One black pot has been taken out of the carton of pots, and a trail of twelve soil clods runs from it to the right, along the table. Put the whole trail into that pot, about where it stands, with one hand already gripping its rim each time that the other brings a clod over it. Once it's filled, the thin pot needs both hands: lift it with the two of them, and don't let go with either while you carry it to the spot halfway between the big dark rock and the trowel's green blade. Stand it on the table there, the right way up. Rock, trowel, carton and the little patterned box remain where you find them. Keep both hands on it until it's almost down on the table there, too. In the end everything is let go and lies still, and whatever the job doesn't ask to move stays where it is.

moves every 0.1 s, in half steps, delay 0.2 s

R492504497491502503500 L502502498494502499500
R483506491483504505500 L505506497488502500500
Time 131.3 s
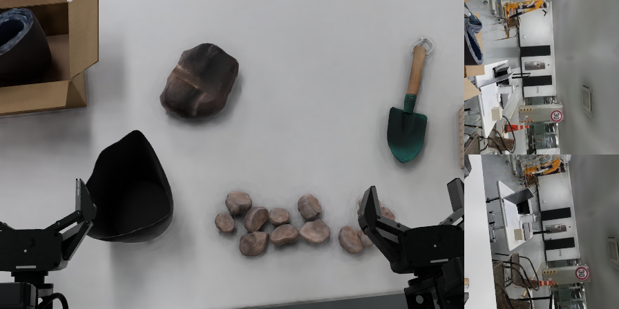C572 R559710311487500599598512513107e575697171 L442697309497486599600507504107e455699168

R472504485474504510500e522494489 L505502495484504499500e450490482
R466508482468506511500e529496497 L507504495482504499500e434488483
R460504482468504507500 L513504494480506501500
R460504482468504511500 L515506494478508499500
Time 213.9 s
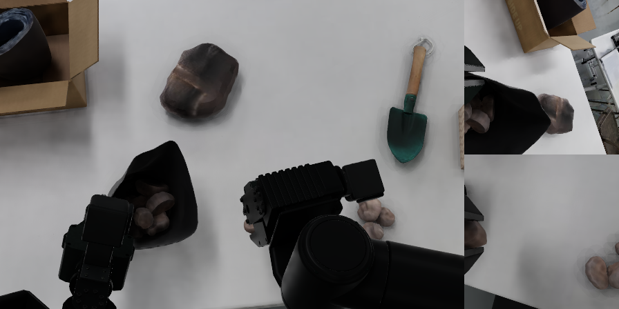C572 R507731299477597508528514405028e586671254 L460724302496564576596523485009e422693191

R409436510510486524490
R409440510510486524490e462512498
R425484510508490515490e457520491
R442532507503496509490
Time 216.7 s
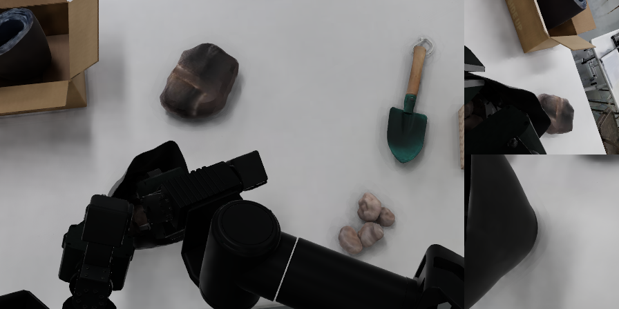C572 R469742304456589512535529411040e562677250 L460724302496564576596523485009e422693191

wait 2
R512476498
R523454494
R535426493
R542410492
R548404493
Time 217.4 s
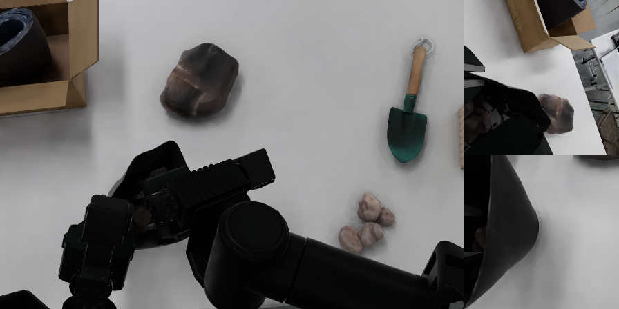C572 R473736303457590511536528411040e566677251 L460724302496564576596523485009e422693191

R552408492
R562452494499506496513
R570494495496512489513
R562512492494510489509
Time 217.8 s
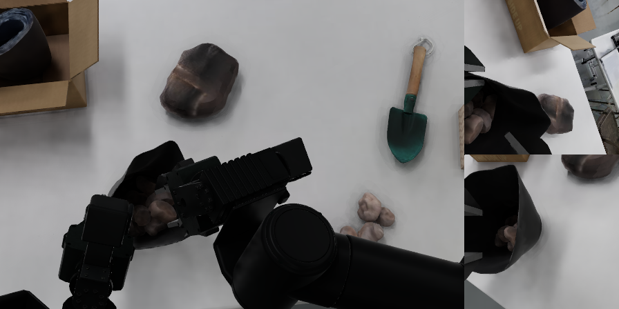C572 R485718301458590512534528410044e578673253 L460724302496564576596523485009e422693191

R558520493496510489500
R561530496496512487500
R562536492494510487500
R562536492492510489500
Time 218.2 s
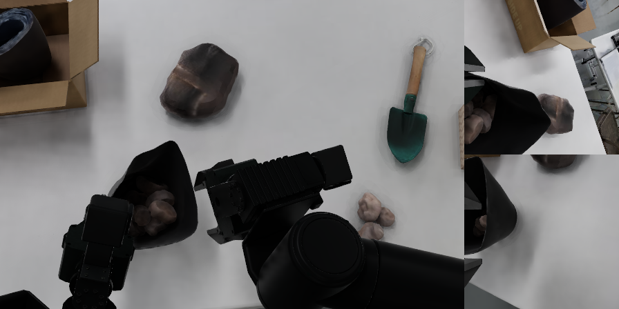C572 R498722300468594512528521407053e584673253 L460724302496564576596523485009e422693191

R566534494492512487500
R564534494494512487500
R562534494494510487500
R566534492492512487500
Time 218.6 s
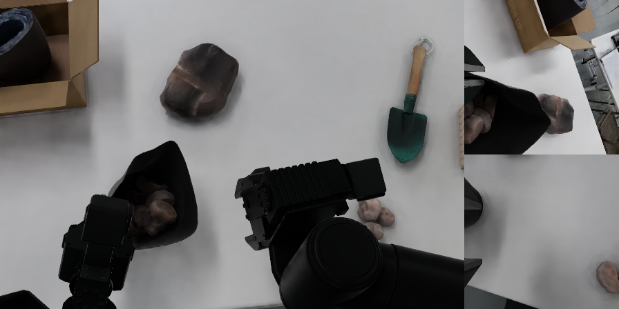C572 R511729299477597509522514404053e589673251 L460724302496564576596523485009e422693191

R566534494494512487500
R566536494494512487500
R566536492492512487500
R561532496494510489500
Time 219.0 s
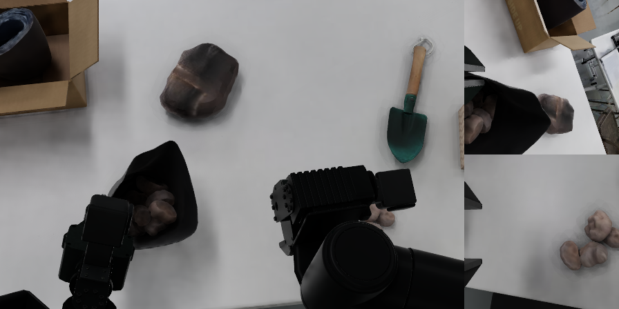C572 R524736298487599506515508402053e594672250 L460724302496564576596523485009e422693191

R541522498495506493500e516490503
R533518497495506493500e512488504
R534514501499506492500
R533516499499506494500
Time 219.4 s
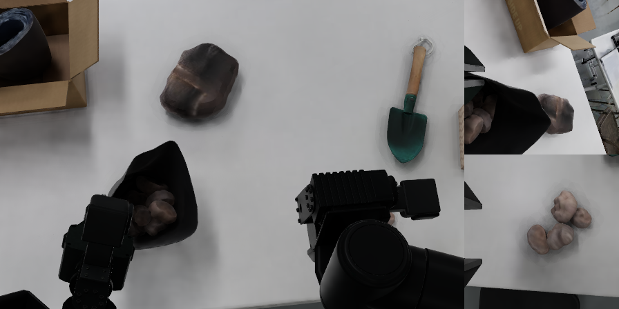C572 R533741297493600502510503401053e597672249 L460724302496564576596523485009e422693191

R527514498497506495500
R523512498497504495500
R519510497
R516508499498504498500
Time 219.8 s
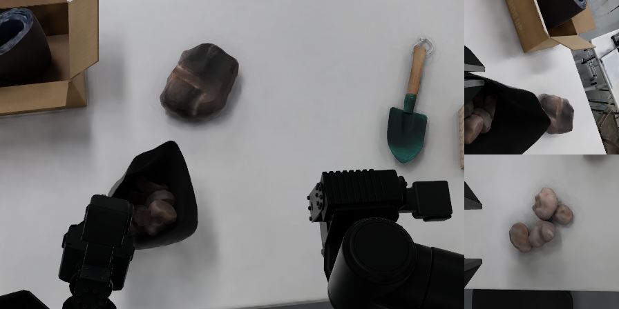C572 R538743297497600502507502400053e598671249 L460724302496564576596523485009e422693191

R516510499498504498500
R514510498499504496500
R514508498
R509504497
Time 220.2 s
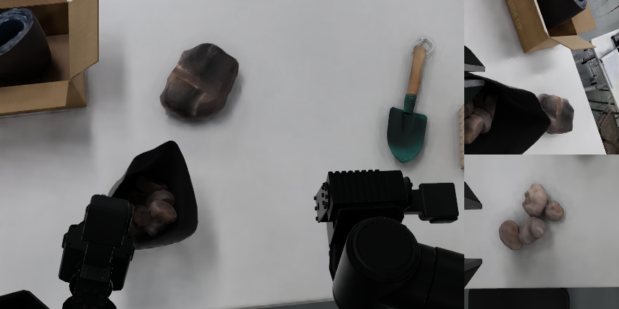C572 R541744297499600501505501400053e599671249 L460724302496564576596523485009e422693191

R504502499
hold
hold
hold
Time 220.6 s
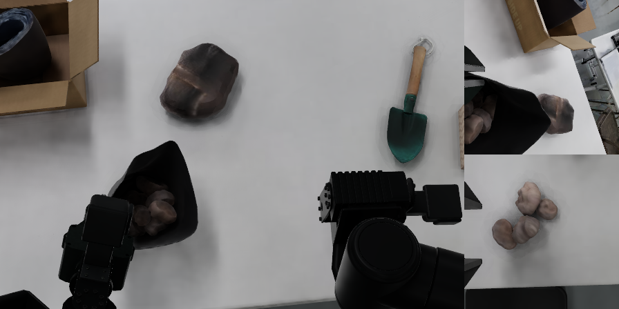C572 R542745296500600500504500400053e599671248 L460724302496564576596523485009e422693191

R512514500
R524528502
R526540500
R518540499
R511536498
R506522499
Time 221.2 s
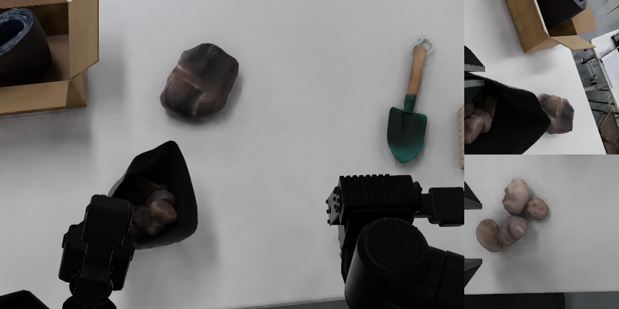C572 R546752297500600501505501400053e600673246 L460724302496564576596523485009e422693191

R500518498
R496518499
R496518497
R498516500
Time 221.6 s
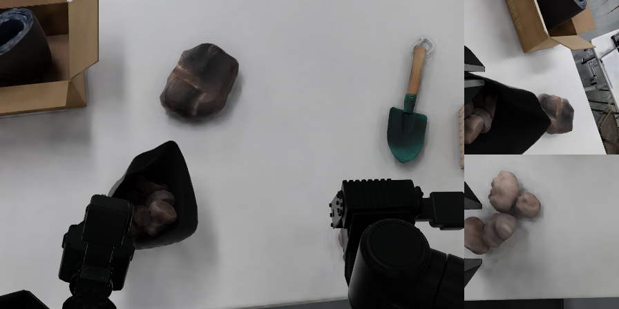C572 R547756297500600501504501400053e600675245 L460724302496564576596523485009e422693191

R498516500
R498516500
R496514497
R498508500498500500460e493512491
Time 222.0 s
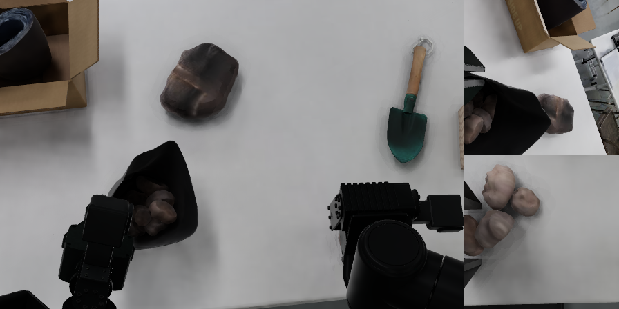C572 R547759297500600501504501400053e599676244 L460724302496564576596523485009e422693191

R498504500498500500460e495510493
R496504497500500502460
R497502495500500502460
R499502496498500500460
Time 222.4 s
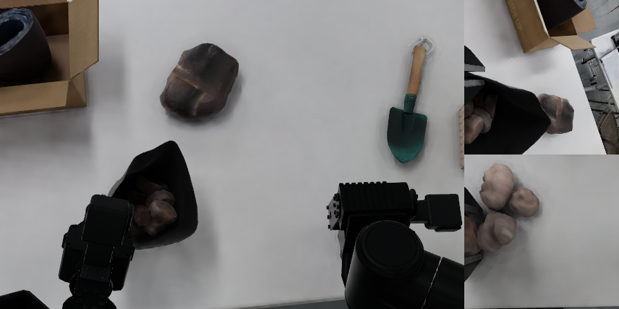C572 R547760297501600501504500400042e598677243 L460724302496564576596523485009e422693191

R501502496
R501502496
hold
hold
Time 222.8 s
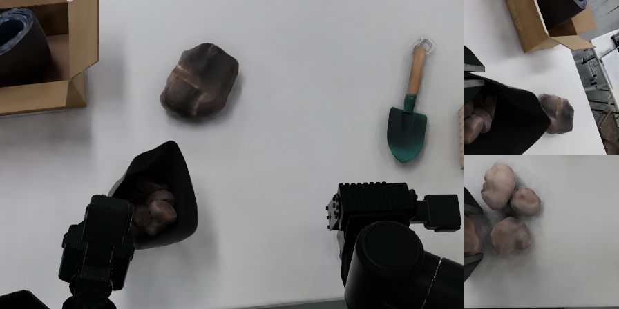C572 R547760297500600500504500400042e599677243 L460724302496564576596523485009e422693191

hold
R500478498
R500454498
R489418508507492507490
R480394513512486514490
R447404514514484516490
R419422515514484516490
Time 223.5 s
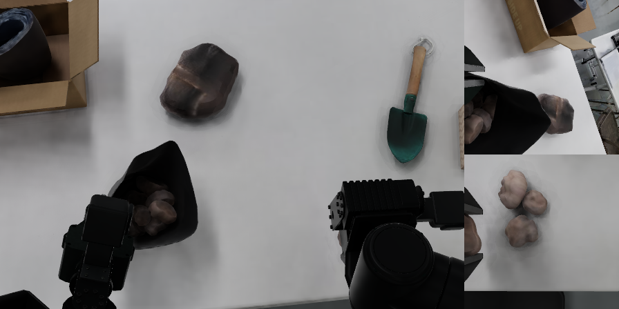C572 R545749295497600500508501400042e601674244 L460724302496564576596523485009e422693191

R412446508510484516490
R423460510508488511490
R429466511509490509490
R452476509507492507490
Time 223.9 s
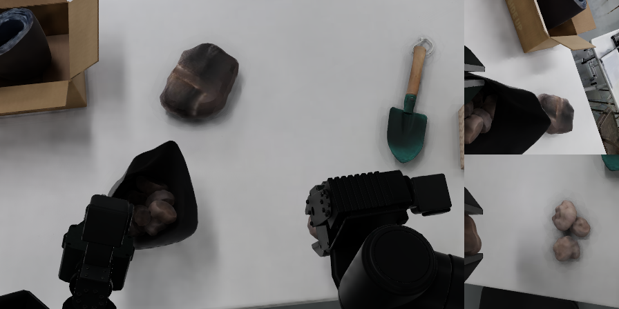C572 R529735297486599507519509402042e600672247 L460724302496564576596523485009e422693191

R454478507507492507490
R440472509507492509490
R426466508508490511490
R454474511507494507490
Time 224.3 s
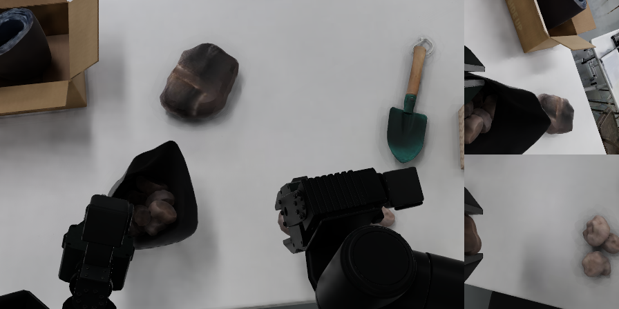C572 R518731297480598509524514404042e595672250 L460724302496564576596523485009e422693191

R454476509505494505490e479490517
R442470511507492507490e471490520
R430464509509488509490
R456476507505492507490
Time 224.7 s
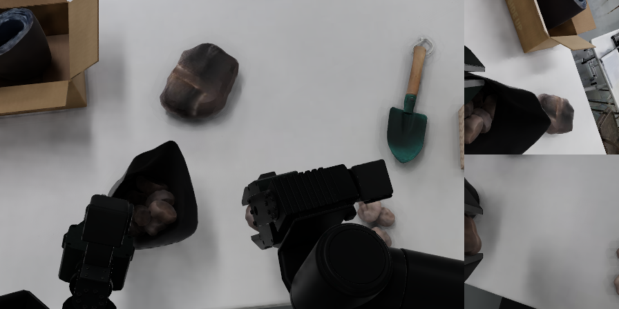C572 R507726298474596512528519406042e590672252 L460724302496564576596523485009e422693191

R456474509505494507490
R443468513507492509490
R429460511508490511490
R456472509505494507490
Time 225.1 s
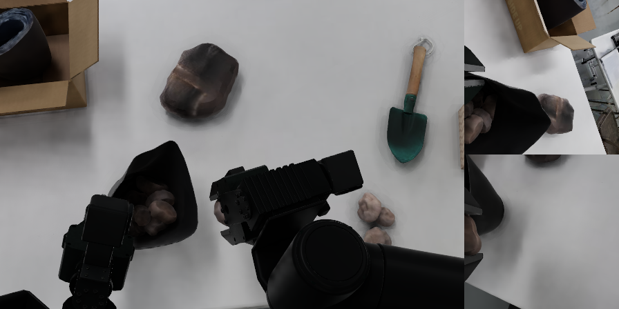C572 R496722299468594513533523408042e584671254 L460724302496564576596523485009e422693191

R453492513505494507490
R438504519507494507490
R439506513505492507490
R456530509
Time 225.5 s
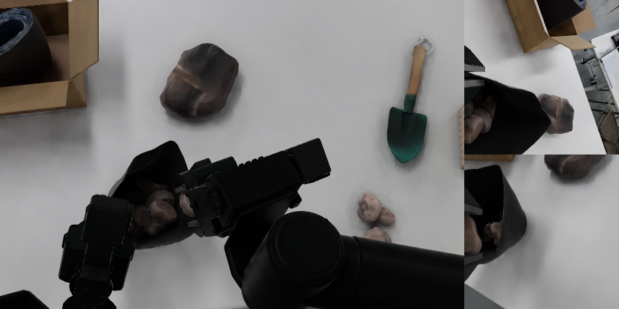C572 R485720302463592515536529411042e577671255 L460724302496564576596523485009e422693191

R470554513
R472562508
R481542505
R485532506
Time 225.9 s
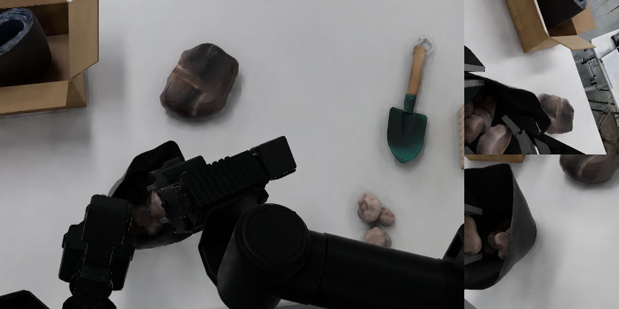C572 R477729304461591515537531412042e570673254 L460724302496564576596523485009e422693191

R485530508
R485530504
R487524504
R489518504
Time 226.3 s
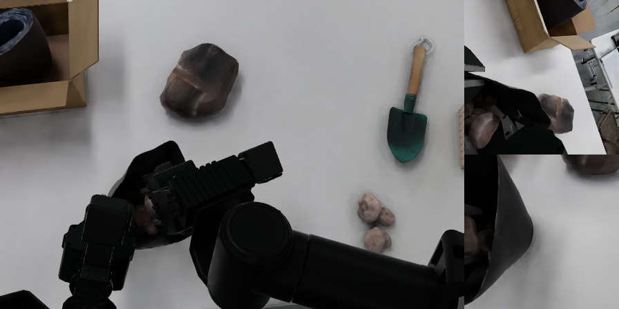C572 R475735305461591515537530412042e566675253 L460724302496564576596523485009e422693191

R491514503
R491512503
R491512503
R491510503
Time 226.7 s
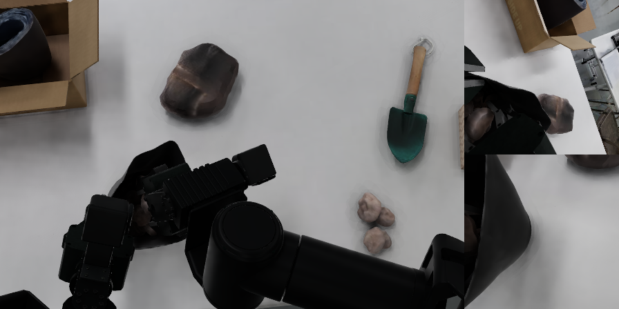C572 R473739305461591515537530412042e563675252 L460724302496564576596523485009e422693191

R493512503
R495506503
R498502502500500500514
R499500504500500500510
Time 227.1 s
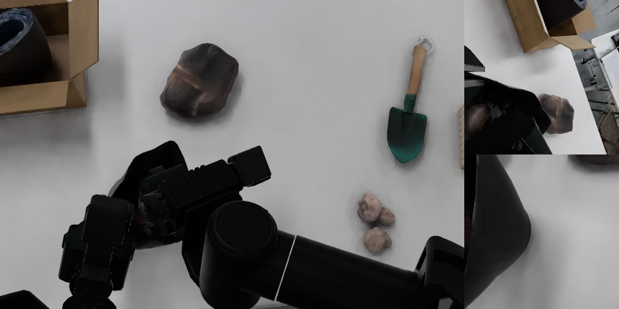C572 R472742305461591515537530412042e561675251 L460724302496564576596523485009e422693191

R499498504500500500508
R498496502
R498496502
R498496502
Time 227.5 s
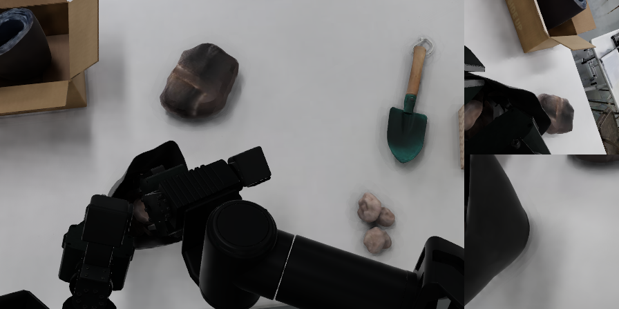C572 R472742306461591514537530412051e561675251 L460724302496564576596523485009e422693191

R498496502
hold
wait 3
R511476496
R522452491
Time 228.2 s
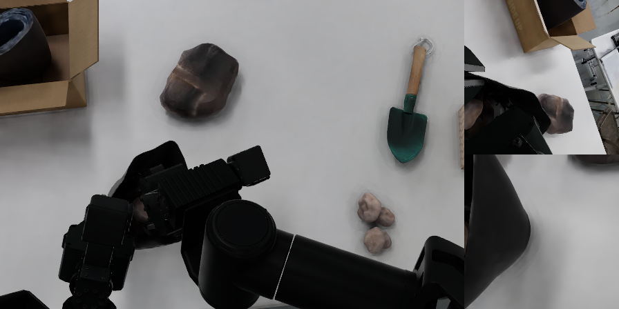C572 R472742306461591514537530412051e562675252 L460724302496564576596523485009e422693191

R535424493
R542408490
R553408488502500500488
R561416485502500498488
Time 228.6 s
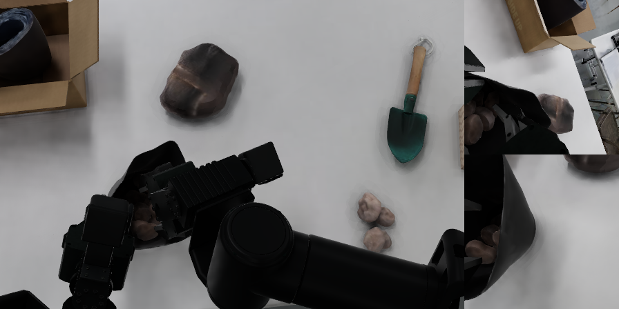C572 R477728303461591514537529412051e570673254 L460724302496564576596523485009e422693191

R567464486501498494492
R567506488500494490500
R571530485496492485500
R567532486496492485500
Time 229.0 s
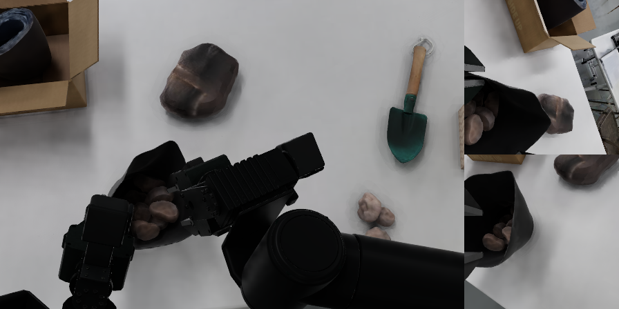C572 R490719300464593513540528413040e581670256 L460724302496564576596523485009e422693191

R568532491498494486500
R568534491498494488500
R568534491496494487500
R570534491496494487500
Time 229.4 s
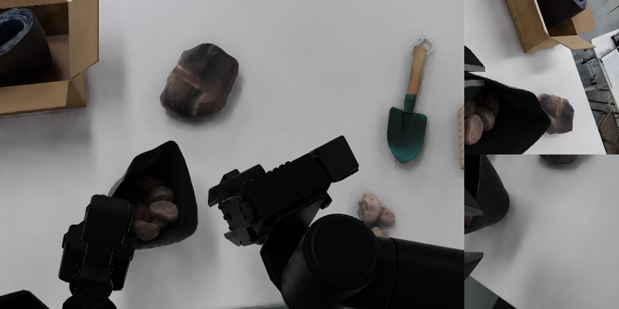C572 R503725298473596510548522415040e591668254 L460724302496564576596523485009e422693191

R571534489496492487500
R571534489496494487500
R571534489496494487500
R570534491496494485500
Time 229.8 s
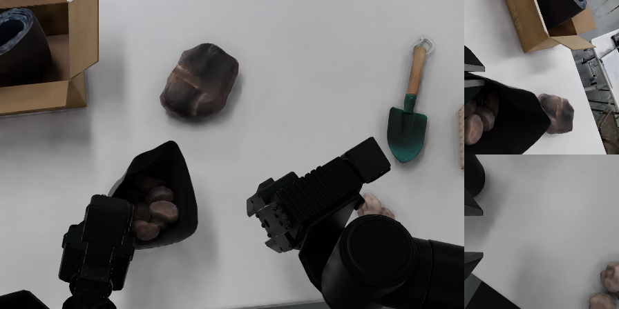C572 R515730296480598506553516417040e598667252 L460724302496564576596523485009e422693191

R572534491496494485500
R570532491496494487500
R568530493498494488500
R545522495499496492500
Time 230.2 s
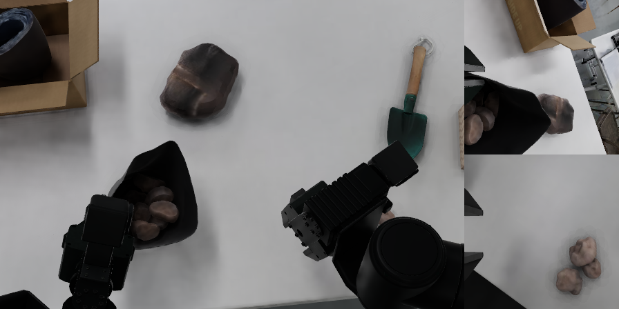C572 R530737294490599503560508420040e606665249 L460724302496564576596523485009e422693191

R537518496497498493500
R537518498497498493500
R537518498499498494500
R531514497499498494500e512484502
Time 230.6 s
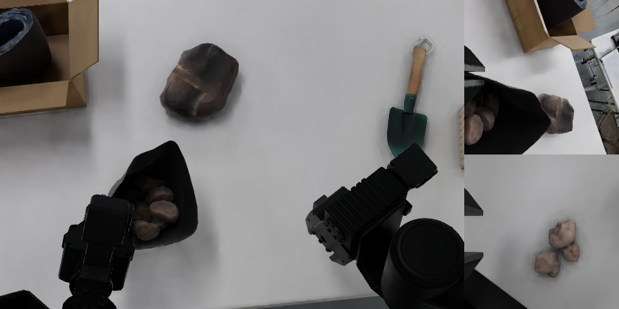C572 R537741293494600502562505422040e609664248 L460724302496564576596523485009e422693191

R525512496e510484504
R522508500499500496500
R520508499
R518508499499500496500
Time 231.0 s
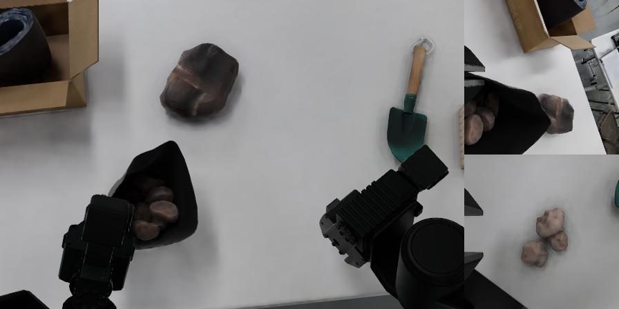C572 R543743292497600501564502423040e612661248 L460724302496564576596523485009e422693191

R519508497
R519508497499498496500
R514506498
R508504499
